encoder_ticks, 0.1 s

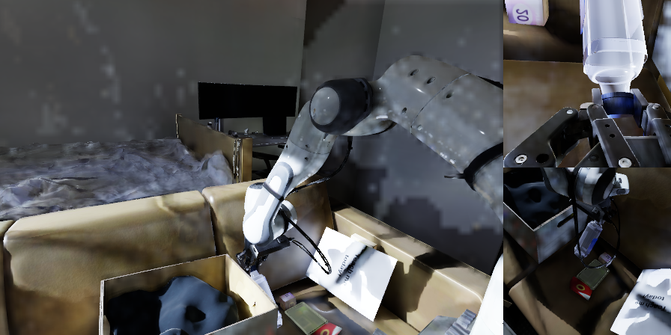R joints -2 60 5 -101 -14 165 16, 623 41 -155, 7 1 -100, 3 100 1, 33. Camera -3 459 470, 80 -52 -29, -54 -84 2
2025,2731,2101,900,1890,3930,2233,33

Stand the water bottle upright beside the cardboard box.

2058,2618,2072,729,1884,3986,2270,20
